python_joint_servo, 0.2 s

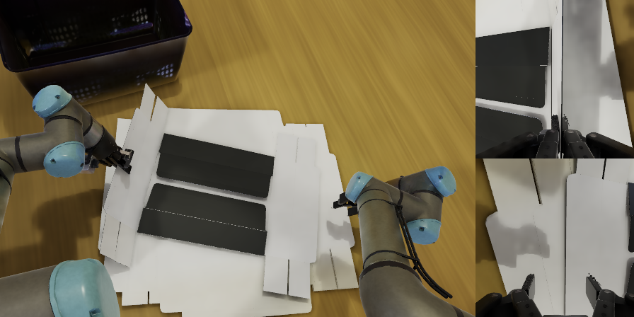R joints -119 -113 -103 -62 114 -17, 467 -529 91, 10 42 -90, 21 88 44, 62. L joints -79 -113 -97 -71 67 27, 594 109 123, -9 -41 -91, 20 88 -42, 3. Camera 136 -5 1114, 43 -18 -88, -8 -98 16
right.servo_j([-2.083, -1.970, -1.802, -1.080, 1.995, -0.294])
right.gripper.move(0.062)
left.servo_j([-1.380, -1.967, -1.691, -1.243, 1.163, 0.463])
left.gripper.move(0.003)

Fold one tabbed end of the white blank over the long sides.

right.servo_j([-2.096, -1.977, -1.793, -1.082, 1.980, -0.307])
left.servo_j([-1.358, -1.991, -1.691, -1.252, 1.138, 0.493])
left.gripper.move(0.000)
